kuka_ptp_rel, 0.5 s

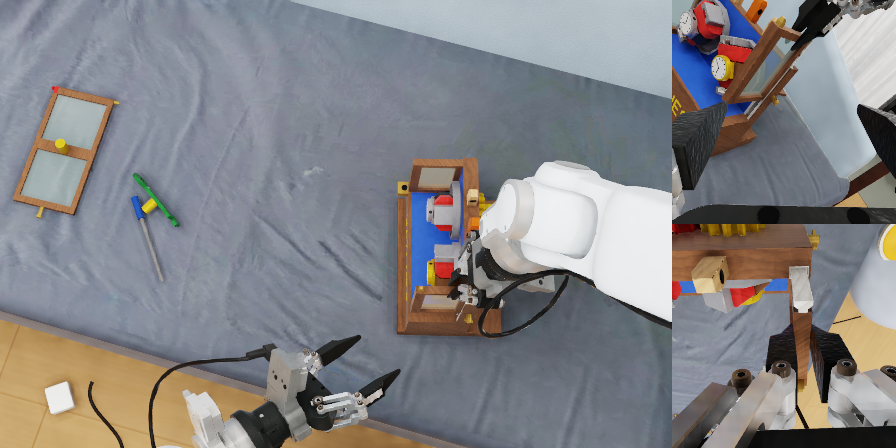R joints 38 72 -103 89 -122 25 33, 428 7 219, -7 26 -96, -97 -25 1, 10. L joints 82 -44 11 -101 -59 -26 12, 327 77 211, 76 -63 -17, -45 -69 56, 82. Camera 85 59 1417, 31 9 -95, 27 -96 0

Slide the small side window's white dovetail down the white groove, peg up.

R: PTP_REL {A1 -2.73, A2 0.34, A3 0.22, A4 -1.64, A5 -1.48, A6 -0.36, A7 -0.70}
R: GRIP(7.1)
L: GRIP(82.2)
